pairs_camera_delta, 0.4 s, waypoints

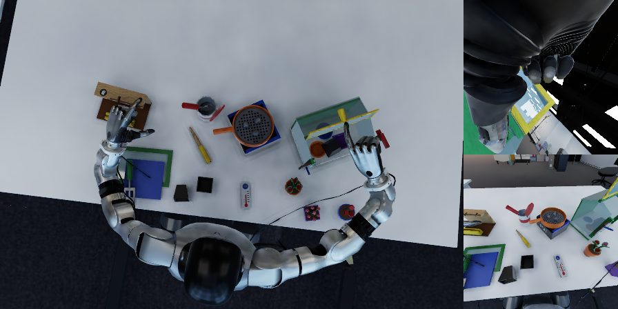R 335 -55 1273, 17 -88 45, 65 44 62, 92, tips -23 -40 134, -25 -154 124, 0 -81 80, 14 -82 76, 29 -85 72. L -233 -108 1339, 88 -41 24, -15 -72 -68, 88, tips -18 36 135, -21 148 127, -1 80 80, 14 84 74, 31 84 74. Camera 1461, 0 -15 -99

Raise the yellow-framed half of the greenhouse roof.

R: position x=-3 y=-2 z=+3 rotation rx=-0.7 ry=+0.7 rz=-0.6 | L: position x=+1 y=+0 z=+0 rotation rx=+0.0 ry=+0.7 rz=-0.2
